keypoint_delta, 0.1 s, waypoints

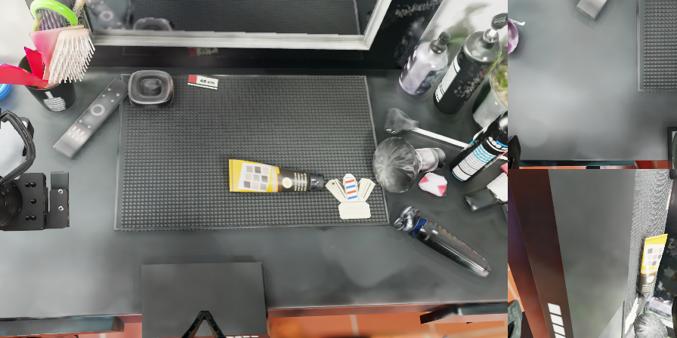R -10 803 57, -1 58 82, -1 -82 58, 97. L -251 655 224, -4 93 37, 100 2 6, 98. Camera 864, 7 92 39, 100 -8 0

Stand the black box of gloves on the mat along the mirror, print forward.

R499515501503499507499486504 L500500500504500499495499499
